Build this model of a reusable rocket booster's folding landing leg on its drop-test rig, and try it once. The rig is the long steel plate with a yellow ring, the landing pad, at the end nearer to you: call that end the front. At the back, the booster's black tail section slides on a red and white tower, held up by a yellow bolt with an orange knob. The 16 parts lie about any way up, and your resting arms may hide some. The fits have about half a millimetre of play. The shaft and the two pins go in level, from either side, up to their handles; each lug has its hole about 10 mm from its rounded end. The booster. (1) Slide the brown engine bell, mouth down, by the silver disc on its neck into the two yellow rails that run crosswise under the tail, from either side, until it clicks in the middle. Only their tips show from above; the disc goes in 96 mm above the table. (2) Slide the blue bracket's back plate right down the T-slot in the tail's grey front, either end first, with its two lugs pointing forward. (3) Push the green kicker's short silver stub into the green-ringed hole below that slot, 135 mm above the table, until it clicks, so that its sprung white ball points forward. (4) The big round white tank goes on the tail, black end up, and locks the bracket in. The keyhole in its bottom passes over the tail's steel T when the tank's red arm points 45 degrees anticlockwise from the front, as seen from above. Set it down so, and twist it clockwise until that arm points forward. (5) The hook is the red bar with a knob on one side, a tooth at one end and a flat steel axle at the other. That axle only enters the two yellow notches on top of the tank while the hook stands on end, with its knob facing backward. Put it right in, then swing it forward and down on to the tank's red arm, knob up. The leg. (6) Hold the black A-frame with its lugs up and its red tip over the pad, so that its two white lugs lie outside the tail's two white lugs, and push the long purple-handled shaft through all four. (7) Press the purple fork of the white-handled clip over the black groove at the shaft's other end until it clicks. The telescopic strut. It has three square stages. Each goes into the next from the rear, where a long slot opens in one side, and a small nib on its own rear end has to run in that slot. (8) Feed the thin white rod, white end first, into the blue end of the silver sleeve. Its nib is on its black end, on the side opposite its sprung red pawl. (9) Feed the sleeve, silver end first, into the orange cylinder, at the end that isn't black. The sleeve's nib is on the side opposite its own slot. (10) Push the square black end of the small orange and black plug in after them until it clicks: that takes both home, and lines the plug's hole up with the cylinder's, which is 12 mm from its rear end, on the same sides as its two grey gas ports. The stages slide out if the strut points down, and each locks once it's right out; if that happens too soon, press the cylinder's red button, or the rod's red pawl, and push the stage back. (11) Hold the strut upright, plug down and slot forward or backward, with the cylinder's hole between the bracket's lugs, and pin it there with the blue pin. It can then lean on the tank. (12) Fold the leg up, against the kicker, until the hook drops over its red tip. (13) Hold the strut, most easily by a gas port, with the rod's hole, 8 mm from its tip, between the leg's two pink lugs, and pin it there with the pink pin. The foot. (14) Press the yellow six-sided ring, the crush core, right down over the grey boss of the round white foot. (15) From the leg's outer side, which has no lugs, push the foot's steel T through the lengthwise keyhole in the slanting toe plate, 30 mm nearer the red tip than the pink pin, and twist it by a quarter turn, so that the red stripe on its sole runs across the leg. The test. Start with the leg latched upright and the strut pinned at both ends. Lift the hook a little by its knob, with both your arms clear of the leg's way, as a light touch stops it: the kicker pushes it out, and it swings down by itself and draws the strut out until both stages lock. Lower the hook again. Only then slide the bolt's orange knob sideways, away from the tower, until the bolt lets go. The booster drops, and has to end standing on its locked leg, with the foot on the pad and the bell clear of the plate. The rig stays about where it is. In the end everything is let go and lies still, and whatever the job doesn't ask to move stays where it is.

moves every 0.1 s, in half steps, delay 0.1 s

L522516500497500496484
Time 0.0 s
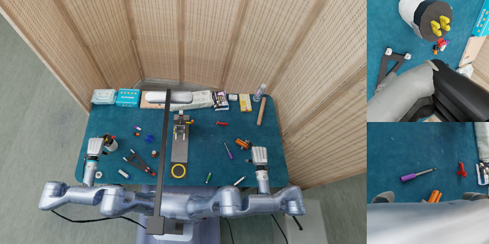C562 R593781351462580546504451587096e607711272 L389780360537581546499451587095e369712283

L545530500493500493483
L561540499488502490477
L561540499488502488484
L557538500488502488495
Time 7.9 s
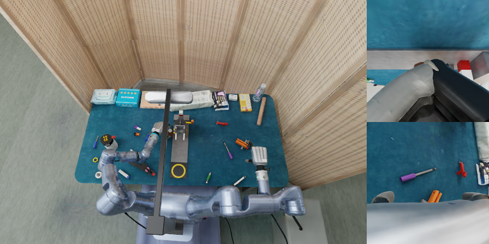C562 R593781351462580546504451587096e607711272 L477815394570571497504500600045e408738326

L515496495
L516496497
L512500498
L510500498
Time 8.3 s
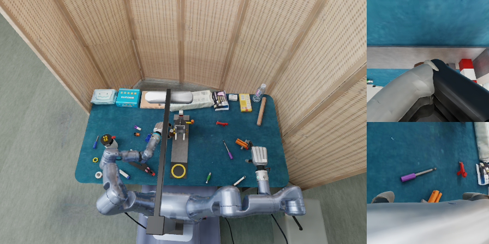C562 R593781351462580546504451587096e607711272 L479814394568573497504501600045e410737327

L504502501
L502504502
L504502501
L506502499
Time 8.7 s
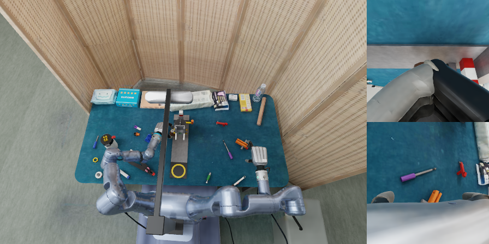C562 R593781351462580546504451587096e607711272 L481815394568573497504500600045e411738327

L508502499
L508500499
L508500497
L510502498
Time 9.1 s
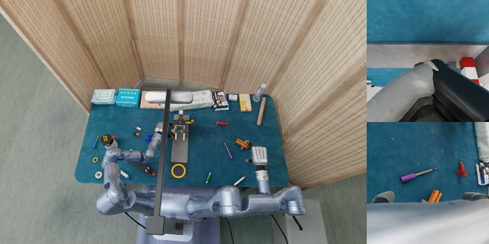C562 R593781351462580546504451587096e607711272 L482815394568573497504500600045e412738327

L508502499
L506500497
L504500497
hold
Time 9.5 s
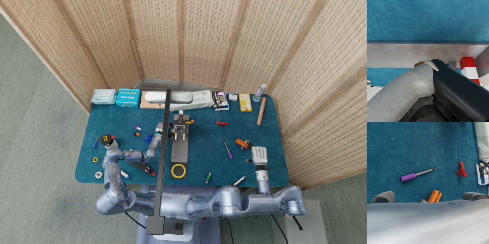C562 R593781351462580546504451587096e607711272 L482815394568573497504500600045e412738328

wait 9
L496500499
L490500500
L484500501
L478502502
L478500502
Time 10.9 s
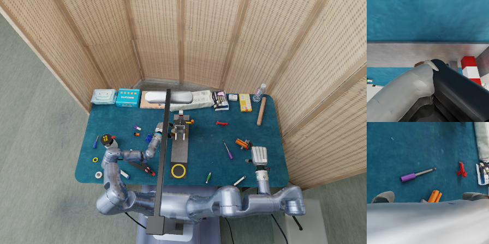C562 R593781351462580546504451587096e607711272 L482814394569573496505501600045e411738327

L476502502
L482502503
L488502502
L490502502
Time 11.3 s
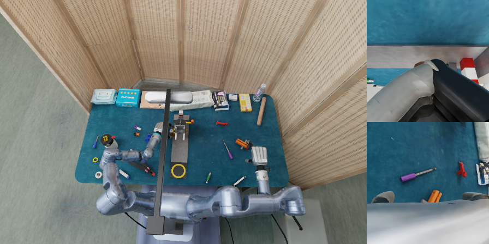C562 R593781351462580546504451587096e607711272 L480814394569573496505501600045e410737327

L490502504
L490502504
L490502504
L490502502
L494500501
hold
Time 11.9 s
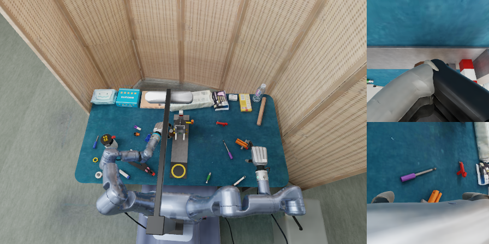C562 R593781351462580546504451587096e607711272 L479815394568573497504501600045e409737327

hold
hold
L502500500499502508490
L502498498501502518490
L514494500502502512490
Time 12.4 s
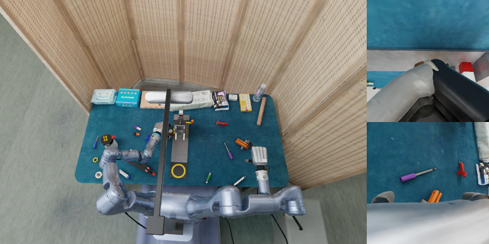C562 R593781351462580546504451587096e607711272 L478815394565576496504501600045e410736328

L520496499
L512500498
L506500501
L504502501
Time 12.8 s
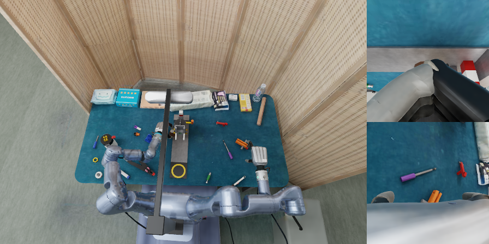C562 R593781351462580546504451587096e607711272 L480815393562578496505501600045e413735329

L508502501
L510500498
L512500498
L512502498
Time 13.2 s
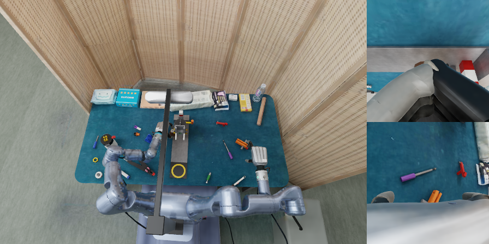C562 R593781351462580546504451587096e607711272 L481815394562578497505500600045e414736329

L512502498
L512500498
L510500496
L508500497
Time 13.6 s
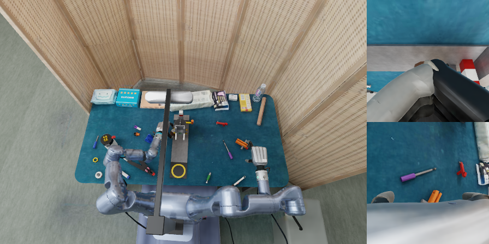C562 R593781351462580546504451587096e607711272 L482815394562578497504500600045e415736330

L508500497
L508500497
L508500497
L508500497
L508500497
L506500497
hold
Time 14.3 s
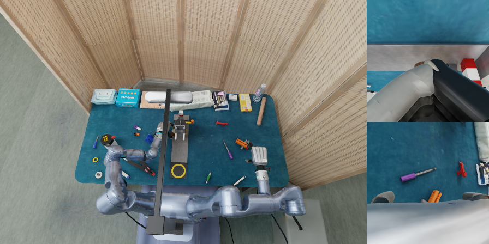C562 R593781351462580546504451587096e607711272 L482815394562578497505500600045e415736330

hold
L508500499
L514500500
L516500499
L514500500
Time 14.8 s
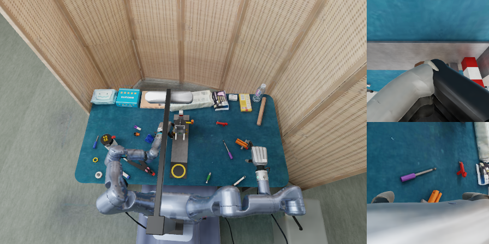C562 R593781351462580546504451587096e607711272 L484815394562578496505501600045e416736330

L508500501
L508500501
L510500500
L508500501
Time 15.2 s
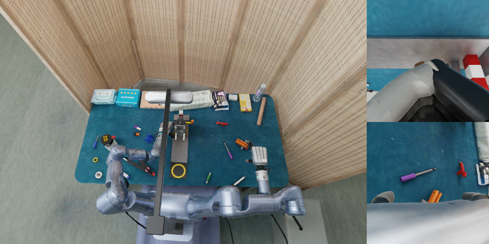C562 R593781351462580546504451587096e607711272 L486815393562578496505501600045e418737330

hold
hold
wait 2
L498500500500498500521
L498500500500498500521
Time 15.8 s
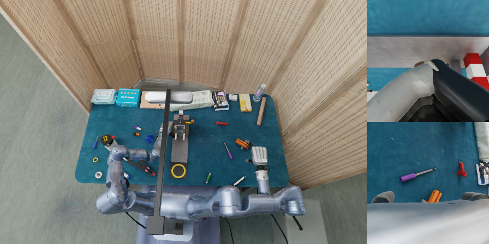C562 R593781351462580546504451587096e607711272 L487815393562578496505501600045e419737330

L498500500500500500516
L498500502500500500506
hold
hold
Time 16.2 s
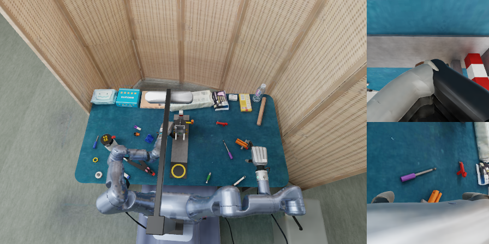C562 R593781351462580546504451587096e607711272 L487815393562578496505501600053e418736330

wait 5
L476488500
L450476503
L449480499500496490500
L466486492499496480500
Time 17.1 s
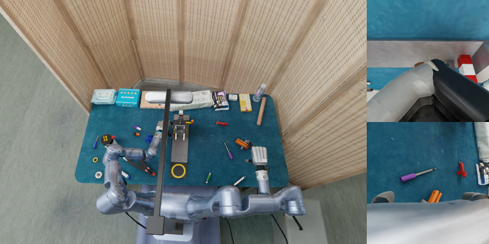C562 R593781351462580546504451587096e607711272 L481811395564577498504500600053e413735330

L480496489497494472510
L487496494498490468510
L490502490496490466512
L490500490496490464510
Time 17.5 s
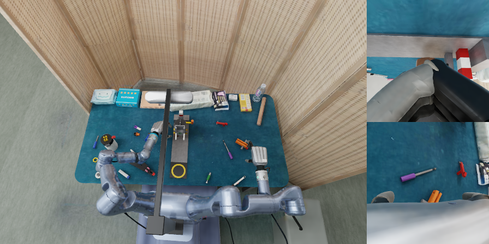C562 R593781351462580546504451587096e607711272 L478809393579562501499500600061e404738323

L488500488494490467513
L489502486494492467510
L492498487494492467512
L489502486492492467510
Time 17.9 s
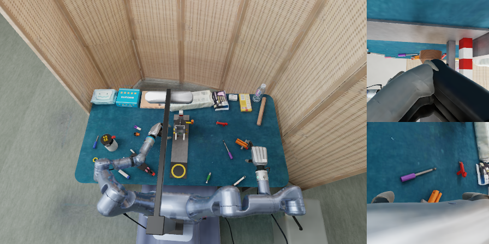C562 R593781351462580546504451587096e607711272 L476807391593536505493505600075e399745314

L493498485492494467513
L493502483490494467510
L493500485490494467511
L495502483488494468509
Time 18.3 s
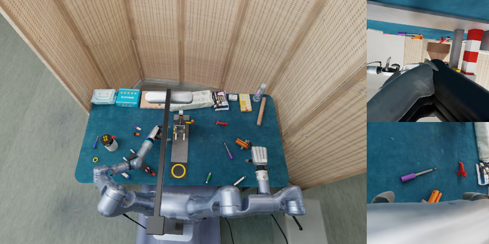C562 R593781351462580546504451587096e607711272 L476806388599513507491512599085e398749308

L497502482487496470506
L499504482487496470500
L501504484485496470500
L501504484485496470500
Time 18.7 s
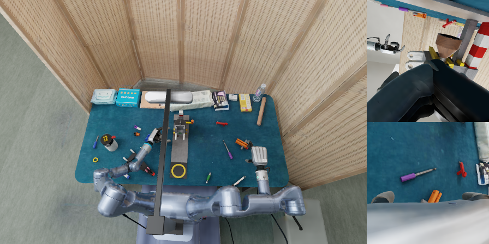C562 R593781351462580546504451587096e607711272 L475804385598486512492526596089e398752305

L503502483483496471500
L505504485483496473500
L510504488481498473500
L510504490481498473500e510500512
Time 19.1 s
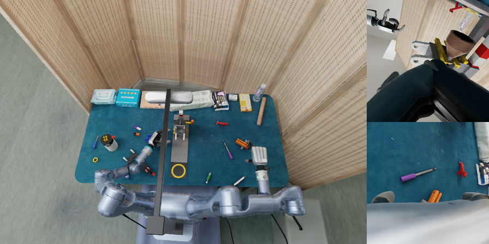C562 R593781351462580546504451587096e607711272 L476804383593469517496538593089e399752305

L515504491487498484500
L519504493495500495500
L519500495497500494500
L516498499497500494500
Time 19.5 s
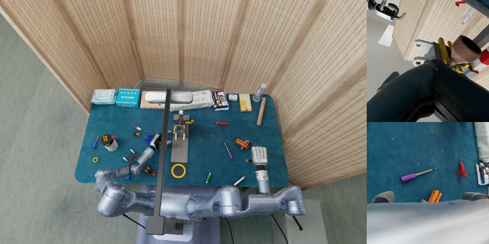C562 R593781351462580546504451587096e607711272 L479805381589460521499545589089e401753306

L514500500495500495500
L510500500
L506500499
L504498499
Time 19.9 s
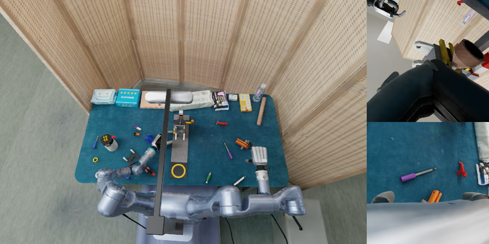C562 R593781351462580546504451587096e607711272 L480805382588459522500547588089e402753306

L504498499
L504498499
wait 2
L510500498
L518500499
L522500498
L520498499
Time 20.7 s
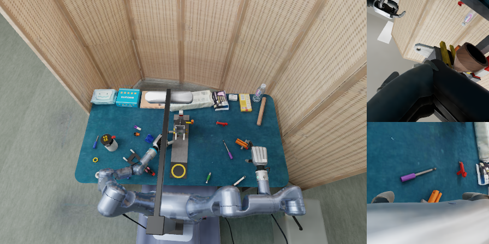C562 R593781351462580546504451587096e607711272 L483805381588459522500547588089e403754306

L518500499
L516500499
L512500500
L512500500e511496514
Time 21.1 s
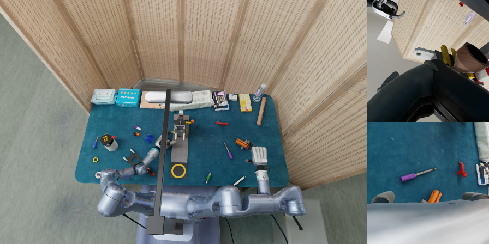C562 R593781351462580546504451587096e607711272 L486804381588458522500547588089e405755306

L516500497e513496516
L517502493
L511504494
L507504495
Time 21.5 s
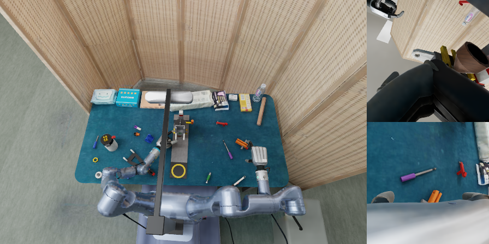C562 R593781351462580546504451587096e607711272 L488804382588458523499547588089e406755308

L503504495
L503504495
L503504495
L503504495
L503504495
L501504496
L502504498
L502504498
L502502498
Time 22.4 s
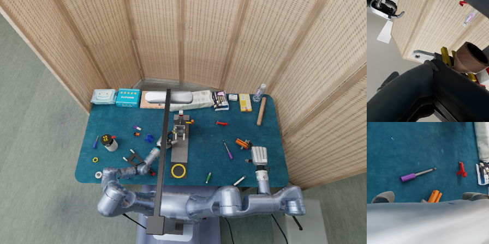C562 R593781351462580546504451587096e607711272 L488804382588458523500547588089e407755308

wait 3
L506502497
L508502497
L508502497
L506500497
L506500497
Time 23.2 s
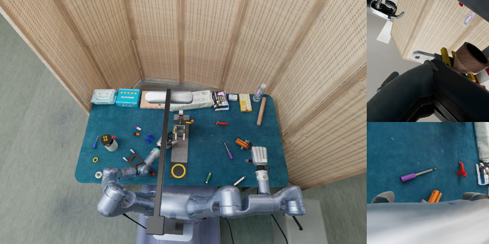C562 R593781351462580546504451587096e607711272 L488804382588458523499547588089e407755308

L506502497
L506502497
L506500497
L506500497
L506502497
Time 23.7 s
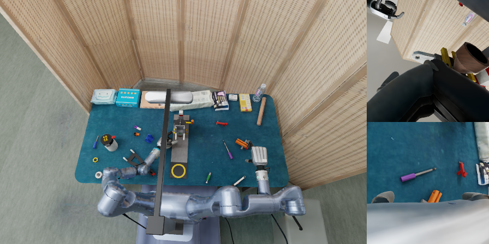C562 R593781351462580546504451587096e607711272 L488804382588458523499547588090e407755308

L506502497
L504500497
L506500497
L506502497
L504502497
L506502497
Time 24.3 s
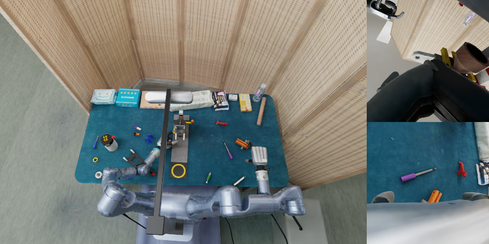C562 R593781351462580546504451587096e607711272 L488804382588458523499547588090e407755308

L508502497
L508502497
L508502497
L508502497
L508500497
L508500497
L508502497
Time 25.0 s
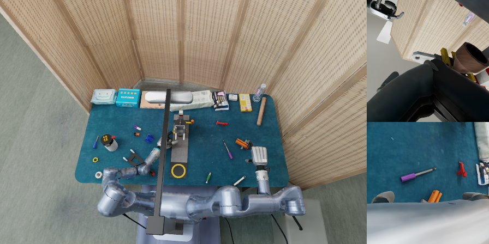C562 R593781351462580546504451587096e607711272 L489804382588458523499547588090e407755308

L506502497
L506500497
L506500497
L506500497
L506500497
L506500497
L506500497
L489502496499502504500
L471502497500502510500
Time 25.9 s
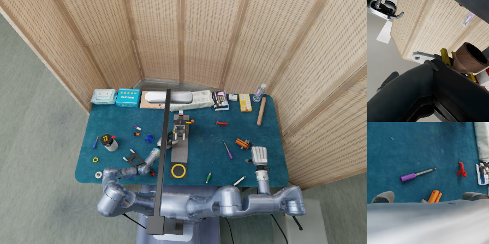C562 R593781351462580546504451587096e607711272 L489804381589460522499547588090e406754308

L477504494498502523500
L489498496497500531500
L507486495497500527496
L513488494499502529500
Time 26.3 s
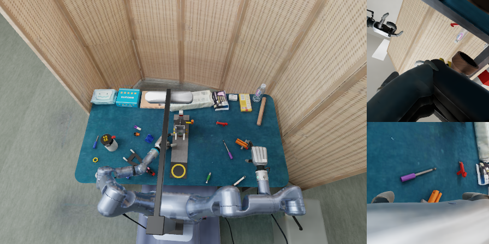C562 R593781351462580546504451587096e607711272 L486808378596479520493549587090e402751309

L515492491499506531500
L513496492497508531500e517450564
L513498492495510531491e526446565
L515502491496512533491
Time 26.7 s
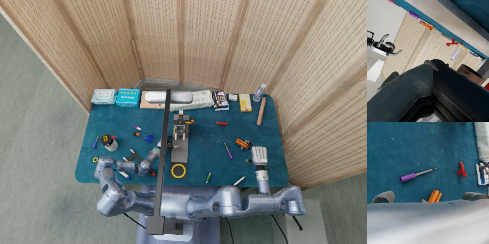C562 R593781351462580546504451587096e607711272 L490810373599506512486551585086e404741321

L515502491497514529492
L513502494497518529495
L506506497497520529493
L504504501498522525495
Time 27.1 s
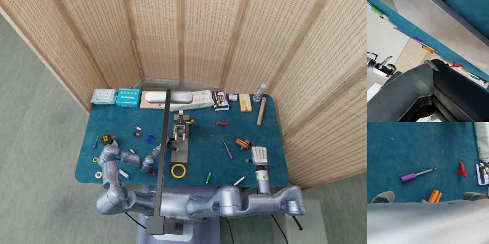C562 R593781351462580546504451587096e607711272 L493813369596528496488552584075e411731331

L494506503498524523493
L487506508500524522495
L476504516501526520493
L469504518503530518494
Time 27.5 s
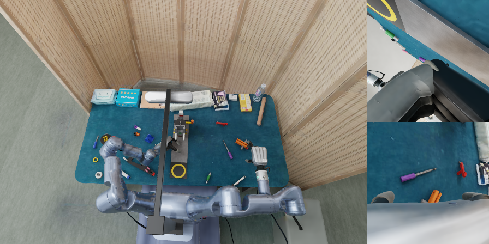C562 R593781351462580546504451587096e607711272 L492816367588541478496553584066e416722336

L452504529507530515495
L444502530510530510500
L434500538514526508500
L426500539516522507500
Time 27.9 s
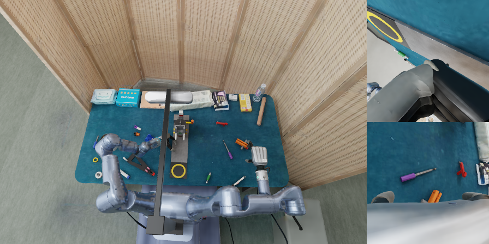C562 R593781351462580546504451587096e607711272 L483817369576551459513550586060e413716336

L447496536511512504500
L452490537513508502500
L444490540519516503500
L441490543519510503500
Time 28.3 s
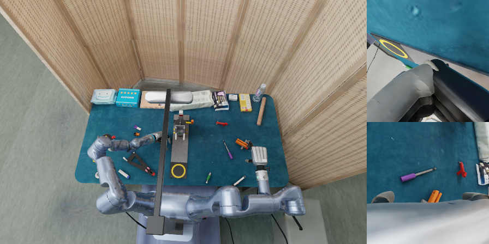C562 R593781351462580546504451587096e607711272 L472818373566558452525543587060e404717332

L443488545518508501500
L439486543523510502500
L441488545520506500500
L443486545522504500500
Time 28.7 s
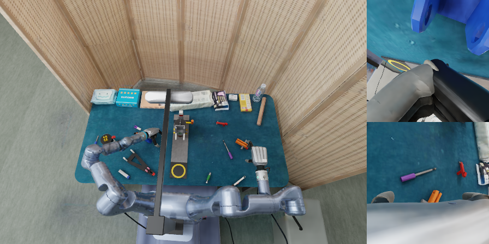C562 R593781351462580546504451587096e607711272 L460818378557567453534533588060e394724324

L435484546527506501500
L443484543520502500500
L450484539520498500500
L452486537523502502500
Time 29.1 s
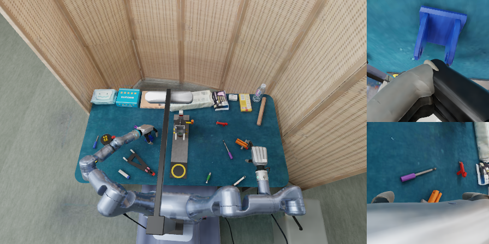C562 R593781351462580546504451587096e607711272 L449817383551575459541521589060e388733313

L453486533518498501500
L461486531514496502500
L468490524514498502500
L471492521514498502500
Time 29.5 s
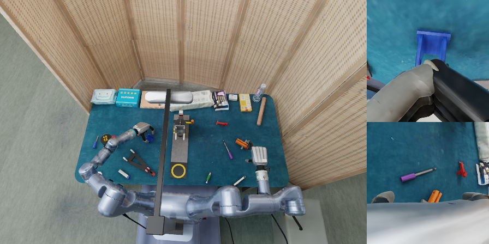C562 R593781351462580546504451587096e607711272 L443816387548581466545511589059e388739307

L471492521513494502500
L473492521511494502500
L477492518511496502500
L475492519511496502500
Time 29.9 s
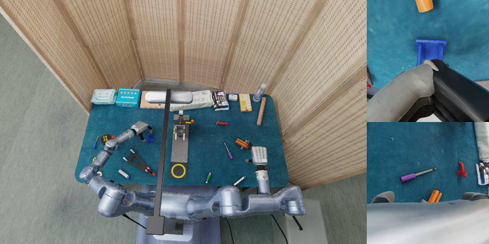C562 R593781351462580546504451587096e607711272 L440816388545584471546505589059e388743304

L475492519510496500500
L476492516506494501500
L482494513504494499500
L484494513502494502500
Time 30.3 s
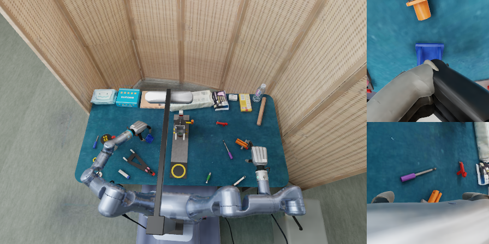C562 R593781351462580546504451587096e607711272 L437816389544586475547502588059e389745302

L486494513502494500500
L486494513
L488494512502494500500
L488494512502494500500
